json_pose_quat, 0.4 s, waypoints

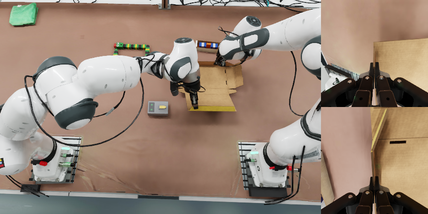R 522 -315 52, 3 21 -98, -100 3 -3, 4. L 219 -174 135, -44 -24 -86, 89 -2 -45, 4. Camera -142 -15 1094, 35 1 -94, 2 -100 -1
{"right": {"position": [0.522, -0.315, 0.052], "rotation": [0.087, -0.694, 0.712, 0.066], "gripper": 0.004}, "left": {"position": [0.219, -0.174, 0.135], "rotation": [0.079, -0.669, -0.696, 0.249], "gripper": 0.004}}

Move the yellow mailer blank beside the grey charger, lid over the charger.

{"right": {"position": [0.516, -0.248, 0.042], "rotation": [0.074, -0.696, 0.710, 0.074], "gripper": 0.000}, "left": {"position": [0.224, -0.103, 0.143], "rotation": [0.069, -0.665, -0.700, 0.251], "gripper": 0.000}}
